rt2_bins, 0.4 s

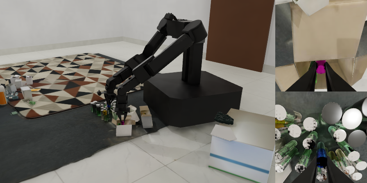R 512 -166 90, 15 3 -99, 17 -99 0, 18. L 498 152 82, 0 0 -100, -94 34 0, 17. Camera 954 1681 879, -33 -88 -34, -94 35 0

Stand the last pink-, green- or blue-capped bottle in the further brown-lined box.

0 128 128 153 128 128 128 226 130 129 132 127 128 128 183
